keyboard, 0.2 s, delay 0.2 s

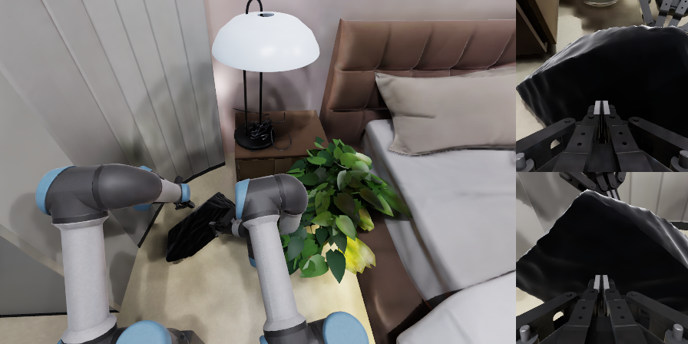R -212 1050 622, -80 47 38, 48 11 87, 1. L -327 1014 711, 59 81 0, 0 0 -100, 1. Camera 1187, 0 73 68, 100 0 0

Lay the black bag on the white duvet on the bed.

R> r12 s2 x1 L> d8 r6 s9 x1
